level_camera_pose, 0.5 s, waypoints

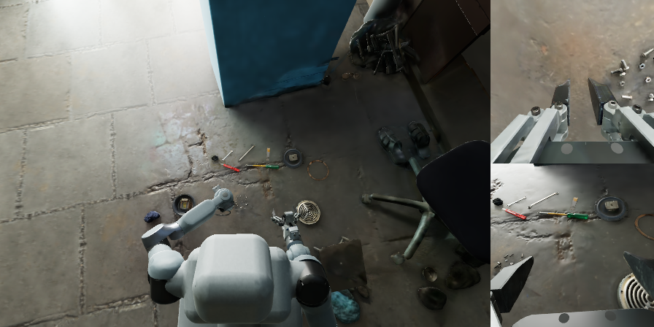R 192 1327 219, -11 59 80, 99 -2 15, 101. L -110 1520 244, 0 100 0, 82 0 57, 21. Camera 1554, 0 94 33, 100 0 0
R548832305489559580599498515101 L472880311500600500582500557021

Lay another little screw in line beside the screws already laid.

L500883319500600500598500519020
